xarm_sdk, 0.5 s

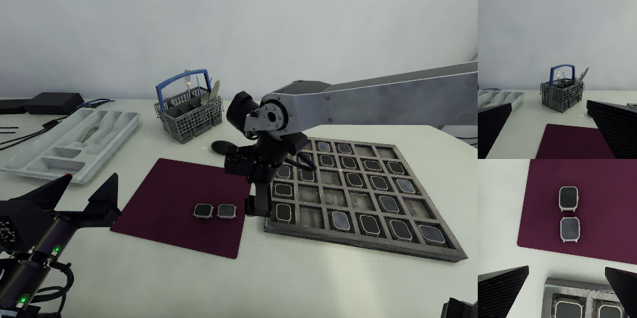R 264 -15 110, 1 20 -98, 100 -5 0, 87. L 241 296 202, 100 1 -4, 1 -100 2, 88. Camera 32 8 481, 69 1 -73, 1 -100 -1
right.set_servo_cartesian([264.2, -15.2, 110.4, -179.8, -11.6, 86.9])
right.set_gripper_position(846)
left.set_servo_cartesian([241.2, 295.8, 202.1, 155.4, -87.8, 25.0])
left.set_gripper_position(850)

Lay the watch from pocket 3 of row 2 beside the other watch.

finish()
